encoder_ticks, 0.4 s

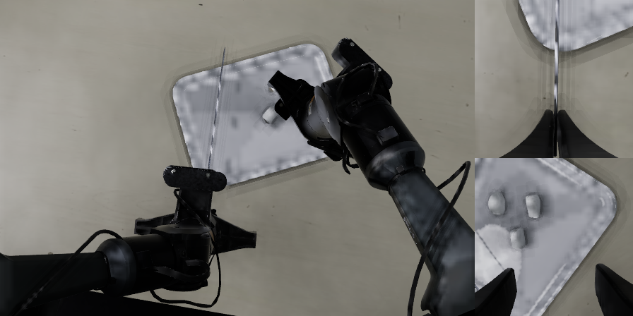R joints 32 104 -73 3 54 61, 320 -89 120, 17 9 -98, -50 -85 -17, 60. L joints -68 100 -48 23 40 -88, 170 43 38, 28 1 -96, 4 -100 0, 1. Camera 70 -27 888, 24 4 -97, 16 -99 0
2408,3232,1214,2086,2665,2742,60,1276,3190,1498,2304,2501,1048,1

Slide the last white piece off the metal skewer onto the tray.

2408,3232,1214,2086,2665,2742,60,1304,3278,1415,2299,2531,965,0
